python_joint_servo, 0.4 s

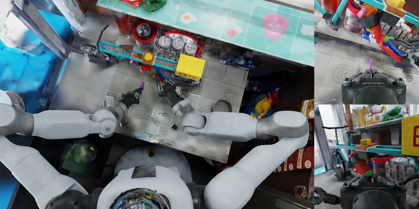R joints 2 36 -88 120 67 27 42, 495 -55 125, 85 49 -19, 47 -87 -13, 12. L joints 151 45 -74 -125 -122 -22 -31, 442 12 61, 59 -49 -64, -31 -87 38, 4. Camera 160 -41 1182, 17 -1 -98, -6 -100 0
right.servo_j([0.042, 0.621, -1.537, 2.090, 1.171, 0.467, 0.728])
right.gripper.move(0.012)
left.servo_j([2.642, 0.788, -1.290, -2.173, -2.122, -0.390, -0.535])
left.gripper.move(0.004)

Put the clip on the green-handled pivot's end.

right.gripper.move(0.000)
left.servo_j([2.724, 0.674, -1.216, -1.929, -1.984, -0.404, 0.000])
left.gripper.move(0.000)
